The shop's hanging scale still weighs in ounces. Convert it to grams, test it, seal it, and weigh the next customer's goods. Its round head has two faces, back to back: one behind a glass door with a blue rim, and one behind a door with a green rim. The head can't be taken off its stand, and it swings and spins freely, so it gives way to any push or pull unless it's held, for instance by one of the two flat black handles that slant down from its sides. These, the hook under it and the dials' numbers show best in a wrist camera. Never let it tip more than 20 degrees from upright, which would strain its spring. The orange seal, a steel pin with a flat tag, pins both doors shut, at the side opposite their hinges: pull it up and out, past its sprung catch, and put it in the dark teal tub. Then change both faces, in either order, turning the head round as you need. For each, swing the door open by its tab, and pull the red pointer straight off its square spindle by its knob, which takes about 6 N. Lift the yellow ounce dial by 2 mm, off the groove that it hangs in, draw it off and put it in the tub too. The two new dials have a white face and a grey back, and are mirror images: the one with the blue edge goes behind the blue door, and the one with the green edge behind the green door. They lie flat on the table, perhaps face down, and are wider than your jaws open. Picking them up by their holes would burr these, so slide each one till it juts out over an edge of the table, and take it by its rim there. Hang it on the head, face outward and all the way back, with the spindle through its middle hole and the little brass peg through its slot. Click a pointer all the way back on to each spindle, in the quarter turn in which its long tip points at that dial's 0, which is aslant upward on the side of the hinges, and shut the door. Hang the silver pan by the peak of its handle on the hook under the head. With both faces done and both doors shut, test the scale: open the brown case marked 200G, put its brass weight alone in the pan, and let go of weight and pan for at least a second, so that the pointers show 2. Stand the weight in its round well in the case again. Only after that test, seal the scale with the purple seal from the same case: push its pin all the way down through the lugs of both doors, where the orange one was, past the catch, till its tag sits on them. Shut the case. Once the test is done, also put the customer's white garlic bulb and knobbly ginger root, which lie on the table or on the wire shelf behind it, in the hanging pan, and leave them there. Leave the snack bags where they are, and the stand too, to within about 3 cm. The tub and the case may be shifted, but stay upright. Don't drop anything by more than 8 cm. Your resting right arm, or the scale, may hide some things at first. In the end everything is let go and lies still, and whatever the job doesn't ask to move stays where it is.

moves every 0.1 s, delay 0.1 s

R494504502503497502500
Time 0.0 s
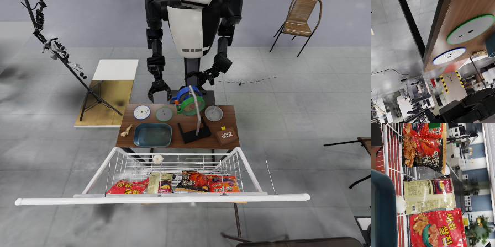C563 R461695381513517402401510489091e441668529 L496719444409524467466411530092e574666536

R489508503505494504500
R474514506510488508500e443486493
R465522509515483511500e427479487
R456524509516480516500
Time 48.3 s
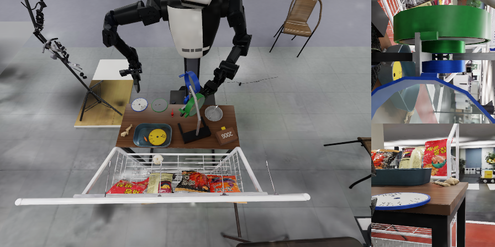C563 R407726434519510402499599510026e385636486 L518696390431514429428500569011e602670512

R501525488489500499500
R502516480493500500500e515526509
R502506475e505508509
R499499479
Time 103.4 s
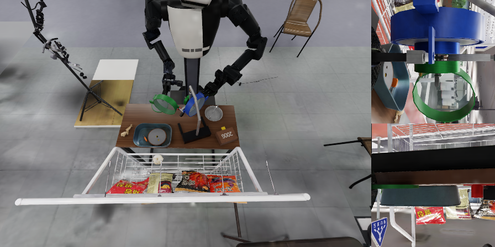C563 R455733419488500401500400500005e434667527 L519696389429505429429500571011e620661491

R491500504500479500496
R486500503500476501496
R487500502500474500496
R486500501500473501496
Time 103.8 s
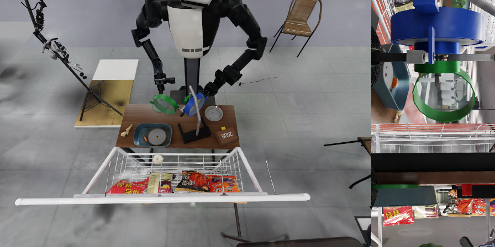C563 R452733420523500403499400500005e415661521 L519696389429505429429500571011e620661491

R485501498500474501496
R486500497499475500496
R487501496499475501496
R489502496500479501496
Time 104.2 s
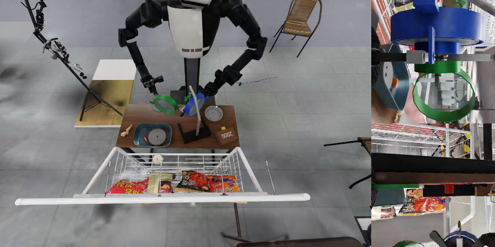C563 R448733420558499418499400500005e401655507 L519696389429505429429500571011e620661491

R489500494500483501496
R494500496500489500496
R494500496500494501496
R499501500500497500496
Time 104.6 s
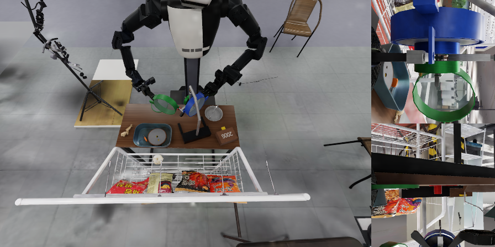C563 R445733419571500430500400499005e397655497 L519696389429505429429500571011e620661491

hold
hold
hold
hold
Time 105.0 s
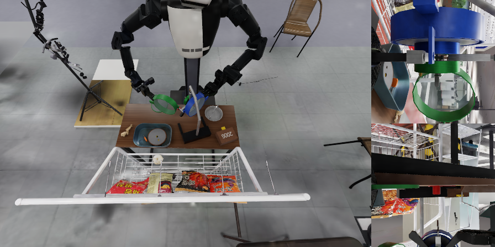C563 R445733419572500430500400500005e397655496 L519696389429505429429500571011e620661491

R500500500500500500514
R500500500500500500514
R500500500500500500512
R500500500500500500506
hold
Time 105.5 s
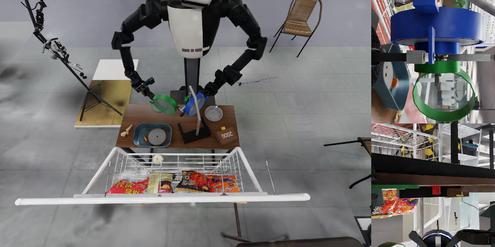C563 R445733419572500430500400500017e397655496 L519696389429505429429500571011e620661491

hold
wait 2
R501500500500503500500
R502500500500507500500
R506499502500516499500
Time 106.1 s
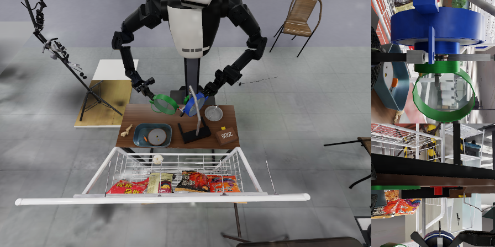C563 R445734418568500427500400500018e398655500 L519696389429505429429500571011e620661491

R508498502500523499500
R511498506500527499500
R509497504500528499500
R510497504500528498500
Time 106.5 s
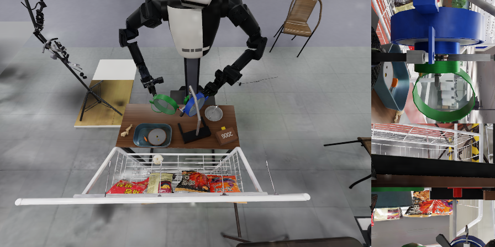C563 R448734419537500407501400500018e407658514 L519696389429505429429500571011e620661491

R508497503500528499500
R507498502500524499500
R506498502499520499500
R503498500499514500500
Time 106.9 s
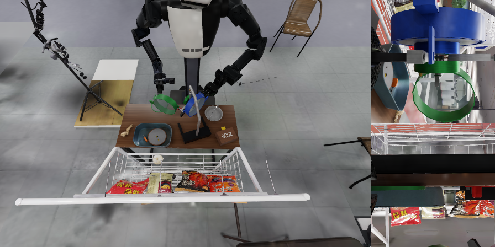C563 R450734420501500400500400500018e422663526 L519696389429505429429500571011e620661491

R503498500500508500500
R500498499500503500482
R501499499500501499482
R500499500500500500488
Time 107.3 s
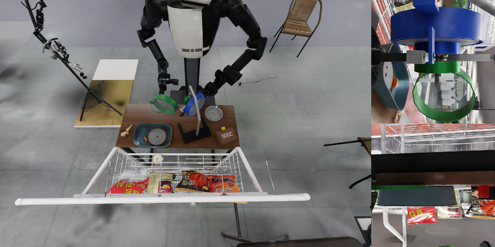C563 R451734420495500400500400500005e429665528 L519696389429505429429500571011e620661491

hold
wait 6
R500492499
R500483499
R507477498501499500496
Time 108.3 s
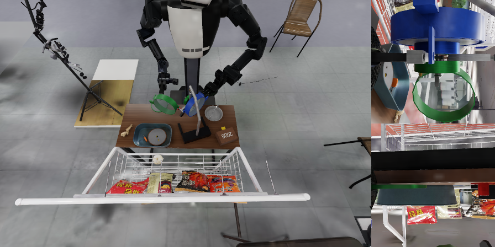C563 R451731420495501400500400499005e427663529 L519696389429505429429500571011e620661491

R512477497502499500496
R529475494507495499496
R542475492512492500496
R545467490516488500496
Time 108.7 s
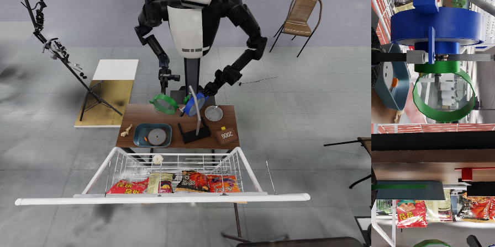C563 R462722418502513401502401487005e421658531 L519696389429505429429500571011e620661491

R543463489521485499496
R533458489521485500496
R526457489521485500496
R519458490521484500496
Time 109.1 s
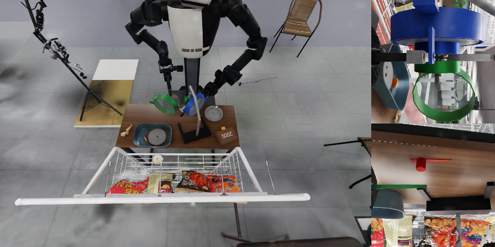C563 R476711416522547415510412454005e407651524 L519696389429505429429500571011e620661491

R516455487520484499496
R512456487520484500496
R509455486519484501496
R507456484518484501496
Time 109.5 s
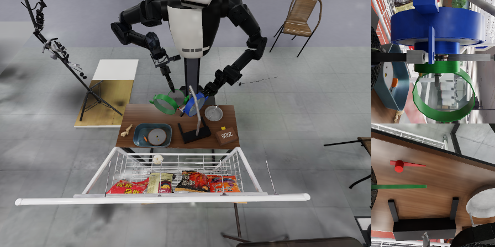C563 R481698415539574446524435428005e393646504 L519696389429505429429500571011e620661491

R506456481517484501496e496509441
R504458476517484502496e508518434
R505460471518486501496
R507463467519486501496
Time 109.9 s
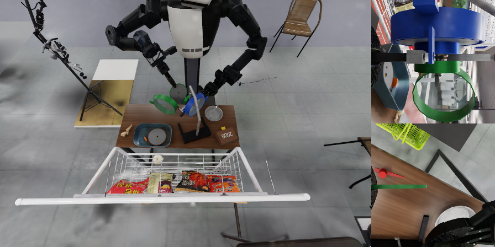C563 R484684411547587484544461419005e394648476 L519696389429505429429500571011e620661491

R510466466520485501496
R513470459521485501496e535486415
R516473454521486500496e536470418
R513480453517489501496
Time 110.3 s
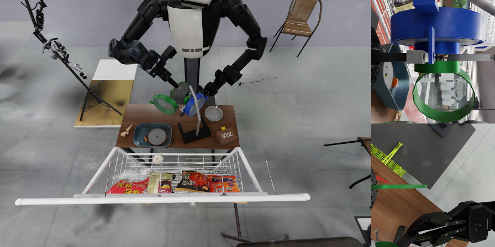C563 R489672398545586524564488424005e406645445 L519696389429505429429500571011e620661491

R512487455514492502496
R508493467509495502496e522462463
R504496477504498501496
R502498489
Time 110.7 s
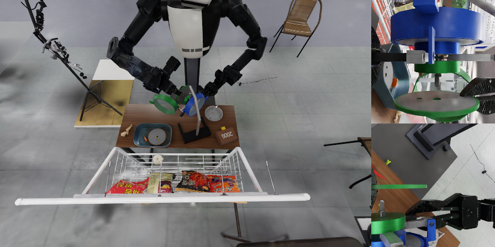C563 R493668385541583539570499429005e416633427 L519696389429505429429500571011e620661491

R502499497e502494496
Re500494498
R500499498
hold
